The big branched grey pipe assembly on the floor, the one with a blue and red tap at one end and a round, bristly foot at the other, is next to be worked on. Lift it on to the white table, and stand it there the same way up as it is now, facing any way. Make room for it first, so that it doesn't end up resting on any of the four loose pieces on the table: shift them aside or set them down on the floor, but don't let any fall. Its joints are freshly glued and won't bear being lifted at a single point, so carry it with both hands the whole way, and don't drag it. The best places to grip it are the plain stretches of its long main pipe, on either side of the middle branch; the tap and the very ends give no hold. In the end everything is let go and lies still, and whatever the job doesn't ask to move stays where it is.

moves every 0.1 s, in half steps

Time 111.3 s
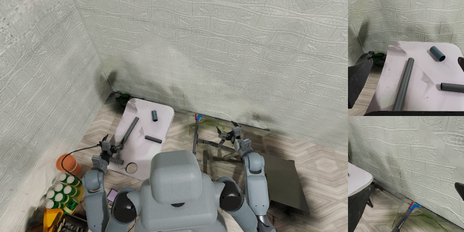C559 R567773401464526590593498538101e598784248 L408774380516528595599500483102e411786228

L497524507496502500500
L493546517491504501500
L491562522487506501493e434464508
L492566525486508503493e423454510
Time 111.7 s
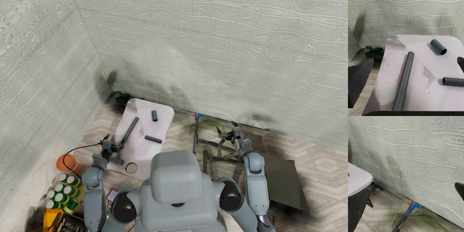C559 R567773401464526590593498538101e598784248 L407782383518534592598500480098e404783230

L491574522481510503485
L489574522480508501489
L489568522482508502482e429458532
L491568522481510503488e421446536
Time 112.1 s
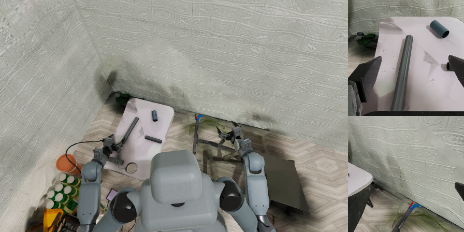C559 R567773401464526590593498538101e598784248 L405796388524545586597499474080e390775235

L489574522481510505482
L489572522481508503488
L489568522482508502486e436452552
L489566522482508502492e433440555
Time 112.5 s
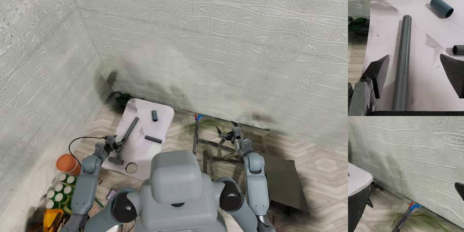C559 R567773401464526590593498538101e598784248 L404809392528556578595497468062e378767244

L486562518483508504495
L490554515487506501500
L494528510494502500500
L494524509496502500500e473462526
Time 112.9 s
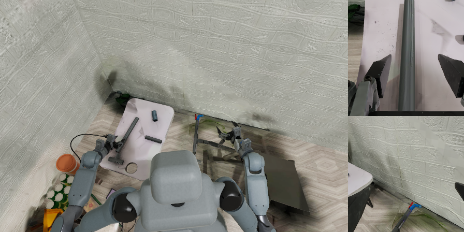C559 R567773401464526590593498538101e598784248 L402818395530562573594496465060e372761252

L498526510495504502500e468452532
L493522506494502504500
L499518504496502500500
L498516506
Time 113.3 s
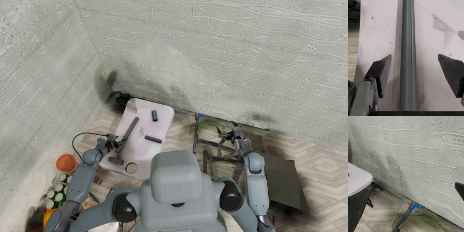C559 R567773401464526590593498538101e598784248 L402821396531564570593496463060e368756257

L495518507496502500500e485474522
L497510503e482468519
L494508504
L499514504
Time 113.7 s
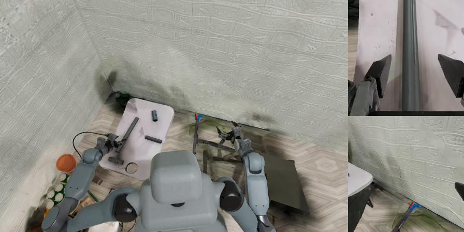C559 R567773401464526590593498538101e598784248 L401824397531566569593495463060e366752260

L498516506497500501500
L499514504e492486516
L499506502e490482513
L498504499
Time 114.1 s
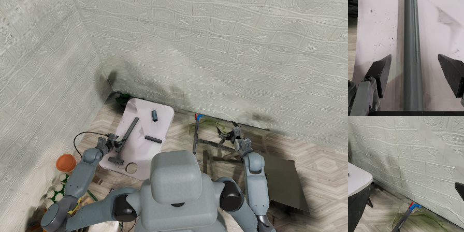C559 R567773401464526590593498538101e598784248 L401826398531567568593495463060e365751262

hold
hold
hold
L506516517
L514532536
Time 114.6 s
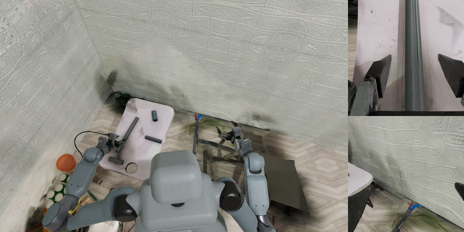C559 R567773401464526590593498538101e598784248 L401828400530567568593496463060e366754264

L521544545
L524546548
L521542545
L519538538e514532542
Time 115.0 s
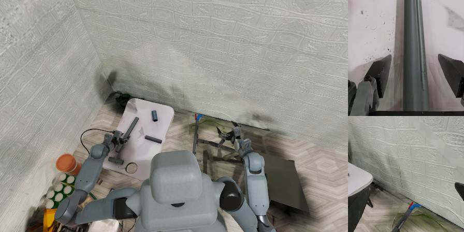C559 R567773401464526590593498538101e598784248 L406837409531567568593496463060e370766271

L509520521498500499460e503510525
L502508507498500499460
L499500502500500500460
L503502499500500500471
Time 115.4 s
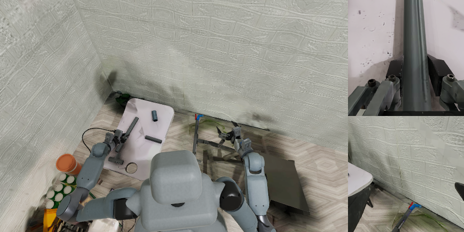C559 R567773401464526590593498538101e598784248 L406838410531567568593495463027e370767274

L503502499501500498474
L502500501501500498474
L503500499500500500474
L503476499
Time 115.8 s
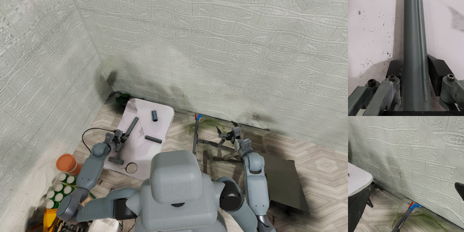C559 R567773401464526590593498538101e598784248 L407838410531567568593495463027e370766273

L503452499
L507428492502494501490
L513420484502486501490e477450476
L536450463502482501490e484456466
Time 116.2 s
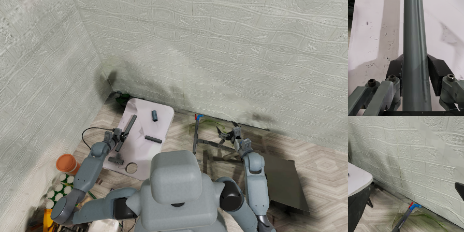C559 R567773401464526590593498538101e598784248 L407826408525567570596495471027e368761270

L547480452502478501490
L558500441501476498490
L557498443501472498490e509506467
L556494445503470499490e512512475
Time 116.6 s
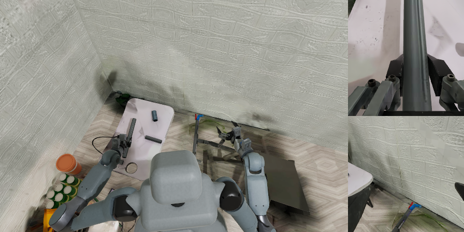C559 R567773401464526590593498538101e598784248 L415826398509567574600496492027e369762262

L559496444501470498490
L560502442499470497490
L558498446501470498490e543564483
L558498446503470497490e547564489
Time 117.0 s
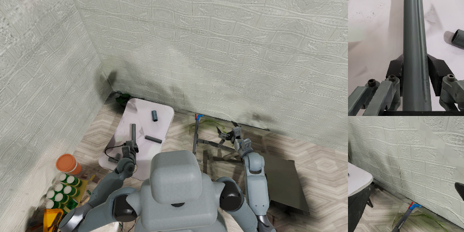C559 R567773401464526590593498538101e598784248 L424827387490567574599497516027e377773258

L558498446501470496490
L556500447501472496490
L552500450501474496490
L543512457499480497490
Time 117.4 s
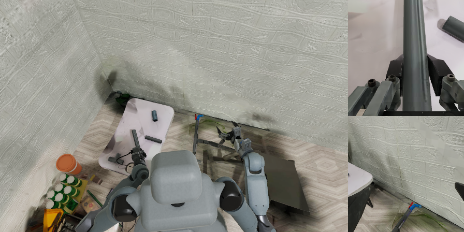C559 R567773401464526590593498538101e598784248 L433827377476566571593496536027e390786255

L537520465499484497490
L519514480500492500490
L511522487501496498490
L505524493500496500490e534514475
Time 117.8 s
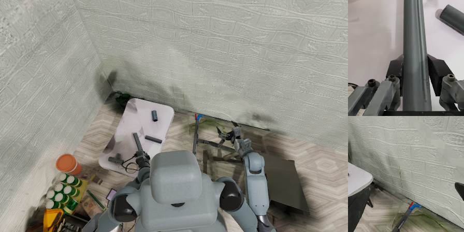C559 R567773401464526590593498538101e598784248 L437831373472566570591495541027e396791253

L506522491e538516474
L502520494
L496516500
L498518499
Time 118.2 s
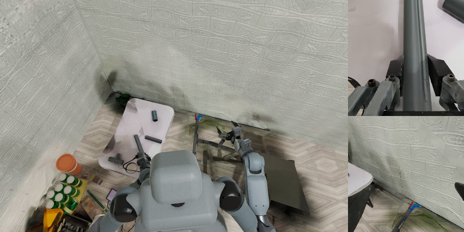C559 R567773401464526590593498538101e598784248 L438835372472567569591495542027e400793250

L498510499e516504487
L500510500e519506484
L498512499
L496514500
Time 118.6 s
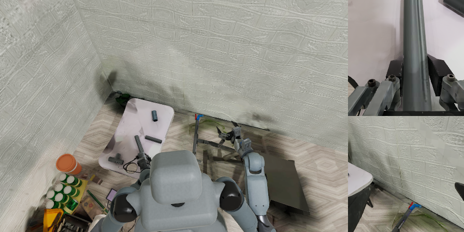C559 R567773401464526590593498538101e598784248 L438837372472567569591495541027e403793248

L497512501
L497506501
hold
Le507502494
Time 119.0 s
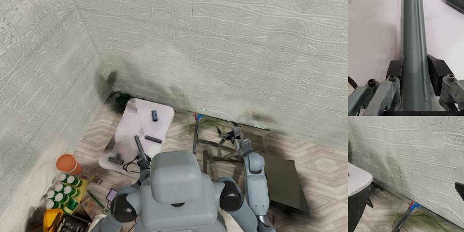C559 R567773401464526590593498538101e598784248 L438838372472567569591495542027e403793248

Le507502494
hold
hold
hold
L500502500500498500525
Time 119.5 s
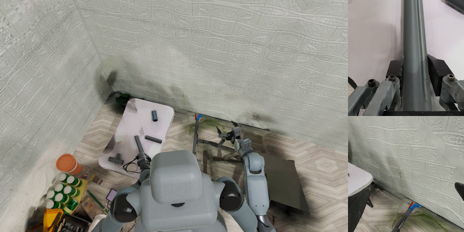C559 R567773401464526590593498538101e598784248 L438838372472567569591495542028e403793247

L500502500500500500525
L500500500500500500522
L500498500502500501507
hold
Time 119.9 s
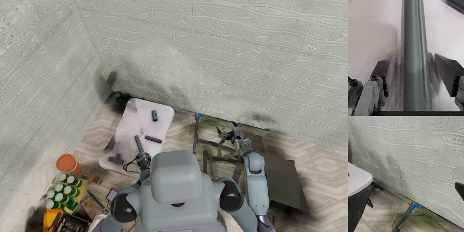C559 R567773401464526590593498538101e598784247 L437838372471567569591495542051e404793247

hold
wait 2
R509524499500498496494 L507482481
R517550496498496493494 L515464463
R524572494495494491488e532456478 L533452461498504495500
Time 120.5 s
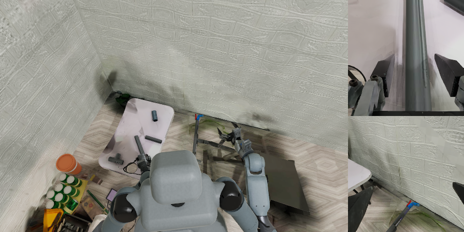C559 R569778401463527589592495540096e599782246 L439834368472567569591495542051e404793245

R524574494494494489491e537454482 L543452468495506491500e524502477
R526576493494494487487 L552462499495508491500e542524502
R524574492494492487491 L558478523496508490500
R526574493494492487488 L558486538497508490505
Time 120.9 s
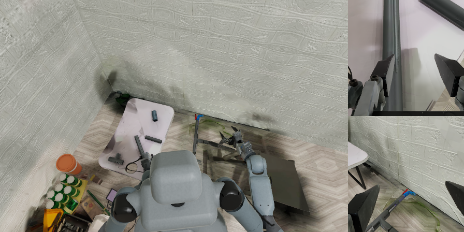C559 R573791400461533586589488545082e605775244 L450828368480571567593491537052e411797246

R526574495495492485492 L560492534496508490505
R526576493495492485488 L560496532494508489506
R524574492493490484491 L560496534494508489500e523530563
R526574493493490484488 L560500534494510489500e509522570
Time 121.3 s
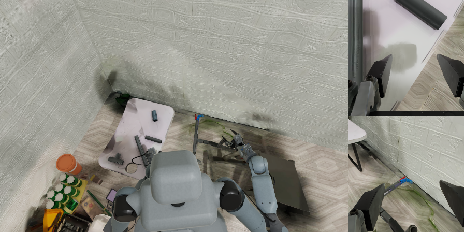C559 R577805399460539582584479551069e609772246 L462828373491576564594485531058e418804256

R526572495496490483492 L560500534495510491500
R526574493494492483489 L561506531493510491505
R524574492494490483492 L564510528494512489505e499510566
R524570494494490483495 L558514527494510489506e481502570
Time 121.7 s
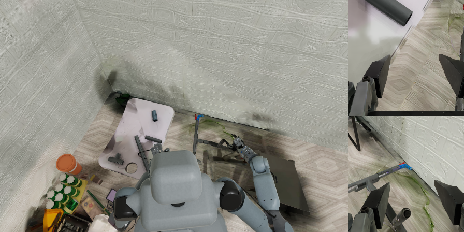C559 R582819397459547578577471557057e613769249 L475829379502579561595479525062e421807268

R526572493494490483500 L554516528493510491500
R524570494496490483500 L559522525494512489500
R526572495494490483500 L562524522492512488500e491498556
R526570495494490483500 L557530518491512490500e480494561
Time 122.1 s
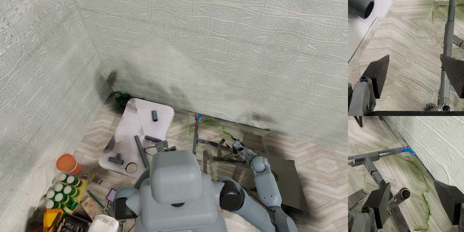C559 R586833396460555573568464564057e617768253 L488834383514582555594472518065e420807278

R525566497497490481500 L551528522493512491500
R526570495497490481500 L554536515492510488500
R526570495496490483500 L555538513492510488500e485490548
R527568496496490483500 L556540511491512490500e474486554
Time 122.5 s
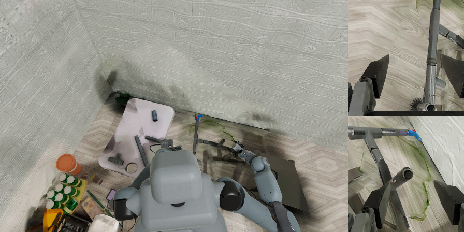C559 R591847395462561569558457570056e619768258 L499840385526583549592464512065e418806287

R527568496496492483500 L545542516494512493500
R526568495496492483500 L548546510493510491500
R523570496496490483500 L550550505491510490500e486488540
R525568497495490485500 L549550502491510490500e479482548
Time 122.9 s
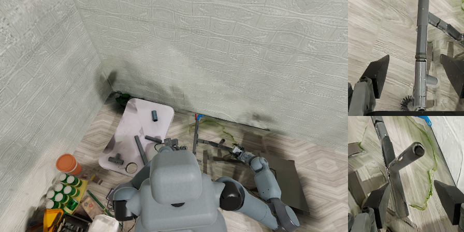C559 R595861394465568565547453575056e620769264 L510849387536583542590457507065e416804294

R527568496495492485500 L538550507494510493500
R524568499497494486500 L537554504494510493500
R519566501497494486500 L540552503493508491500e497488535
R513558505497494490500 L534546507494506493500e491484544
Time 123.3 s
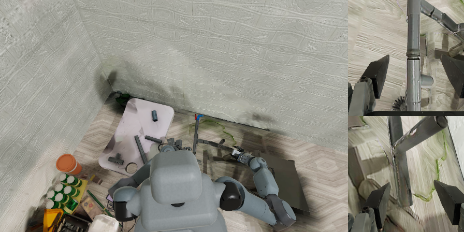C559 R600874393469572561538450578056e620773269 L518858387544582536587451503065e415802301

R505550509497496492500 L521542513497506497500
R503530508 L510526508
R499524508500498496500 L510522506496502499500
R501526509 L517518507497504497500e495486535
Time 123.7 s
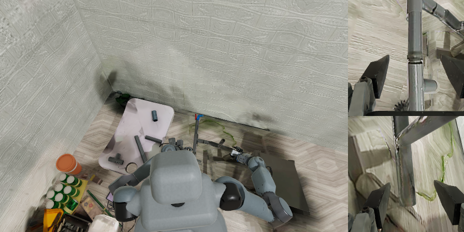C559 R600880395470574560535450579056e619776273 L521863389547582533586449502065e415801305

R497522507499498497500 L512514507e488482536
R498518506 L503516510
R499516508499498497500 L506516507500502500500
R498518506 L509514504499502497500
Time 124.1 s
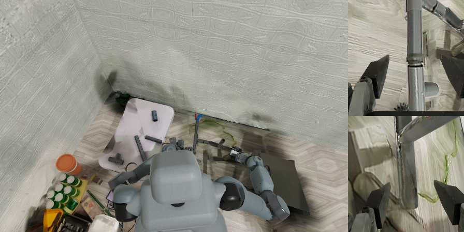C559 R600884396471575559533450580056e617778276 L522867390548582532586449502065e414799310

R497512503 L507506503e493486523
R497510503501500498500 L507506505e492484527
R498512506499498497500 L503510508500502500500
R495514507 L506514507
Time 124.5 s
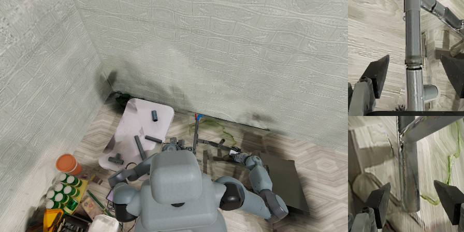C559 R599886397471576559532450580056e617779277 L524868391549581531585448501065e414797313

R500514506499500497500 L507512505498502499500
R497510501 L508504501
R500504500 Le496492511
R501500503 Le496494509
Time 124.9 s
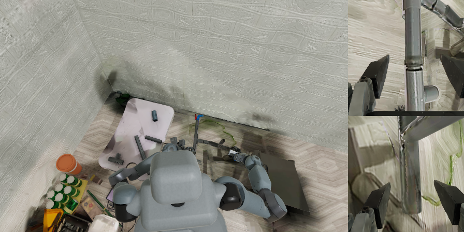C559 R599887398472576558531450581056e616780278 L525869391550581530585447501065e414797314

hold
hold
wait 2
R494518510 L510516506
R489532523 L523534511
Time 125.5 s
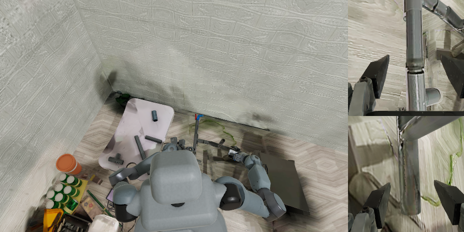C559 R599889399472576558531450581056e615782280 L526871392550581530585447501065e415797315

R485538526 L530540510
R488534525 L527538508
R494520515 L512524507
R493516512 L512520507e510492519
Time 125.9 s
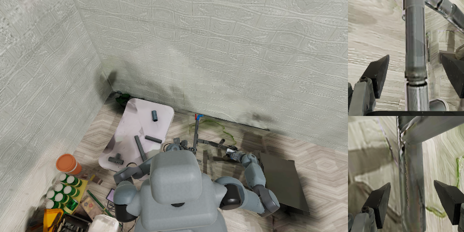C559 R596895403472576558531450581056e611786285 L530878393550581530585447501065e421798317

R494518515 L516518508e511492522
R493514512 L513514505
R494512509 L509514504
R496512509 L511514504
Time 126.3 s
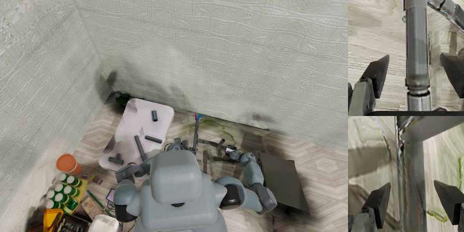C559 R596898406472576558531450581056e609788288 L531881395550581530585447501065e422797320

R494514510 L513512505
R496508505 L509506504
R498506506 L507506503
R495508507 L509508504e505492515
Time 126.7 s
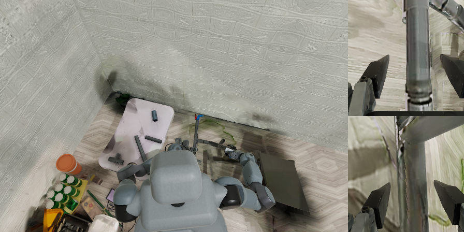C559 R595900407472576558531450581056e608790290 L533883395550581530585447501065e424797321

R494512510 L514510503e509492516
R495510507 L509508504
R499504504502500501460 L508504501500502500460
R499500502502500501460 L504500500500502500460
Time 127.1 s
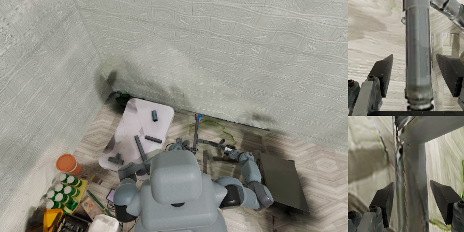C559 R595901408472576559531449580037e607791291 L534884396550581530585448501045e425796323

R498500499500500500460 L504498500500500500460
R498500499500498500472 L504498500501500498465
R498500499500498500485 L500502500500500500474
L500502500500500500474
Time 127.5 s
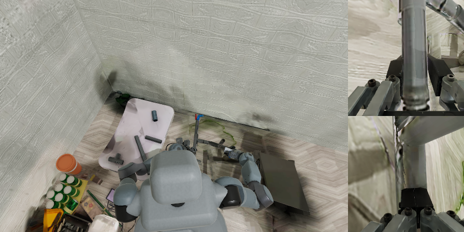C559 R594901408472576559531449580000e607791291 L534884396550581530585447500027e426796323

L500502500500500500474
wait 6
R500500500500500500540 L500502500500500500528
R500500500500500500540 L500502500500500500528
R500500500500500500540 L500502500500500500525
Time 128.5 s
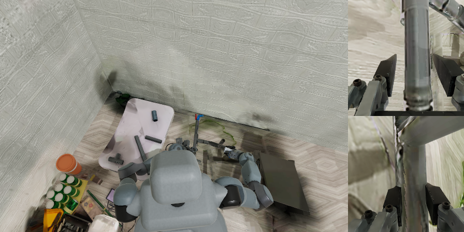C559 R594901408472576559531449580032e607791291 L534884396550581530585447500050e426796323

R500500500500500500530 L503498499500500500508
R500500500500500500517 L503498499
R500500500500500500508
L503498499
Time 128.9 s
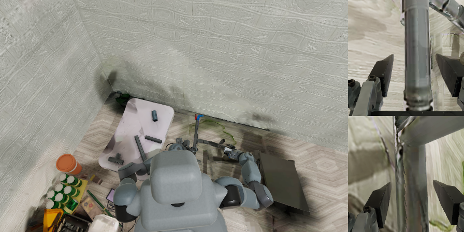C559 R594901408472576559531449580055e607790291 L534884396550581530585447501054e426796323

hold
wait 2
R507478481
R516456465 L500500500498502499500
R512440458499504508500 L500500500494504498500
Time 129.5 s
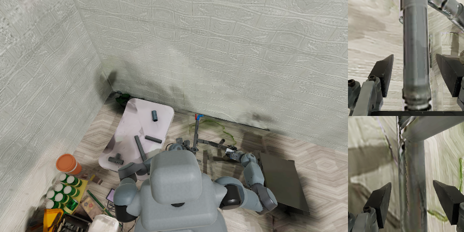C559 R596896404471576558532450581055e610787286 L534884395551581529585447500054e426796323

R498432461498508516500 L499500502494504500500
R491436464497508518500 L498500506496504500500
R479438472496510520500 L500498504494504500500
R466438478496512522500 L498500506490504498500e501478530
